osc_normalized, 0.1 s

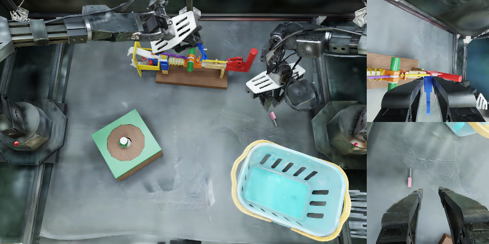R 53 -226 114, -41 -12 -90, -44 89 8, 20. L 213 -26 178, 32 -65 -69, 4 -72 70, 11. Camera -248 -5 862, 32 2 -95, 2 -100 -2

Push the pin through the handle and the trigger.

[0.026, -0.037, -0.063, -0.044, 0.067, -0.078, 0.38, 0.031, -0.028, 0.023, -0.019, -0.096, -0.054, 1.00]
